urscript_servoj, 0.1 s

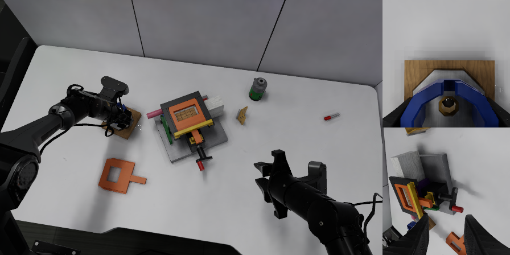R joints 16 70 -46 24 38 67, 284 -178 216, 48 39 -79, -77 -24 -59, 31. L joints -9 117 -73 -4 31 11, 439 239 46, 30 -8 -95, -26 -96 -1, 62. Camera 101 -46 870, 38 6 -92, 16 -99 0
servoj([0.2800, 1.2180, -0.8046, 0.4262, 0.6717, 1.1762]) # right
rq_move(176) # right
servoj([-0.1501, 2.0437, -1.2795, -0.0764, 0.5416, 0.1989]) # left
rq_move(97) # left

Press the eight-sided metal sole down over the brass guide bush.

servoj([-0.1388, 2.0468, -1.2915, -0.0867, 0.5559, 0.2090]) # left
rq_move(203) # left
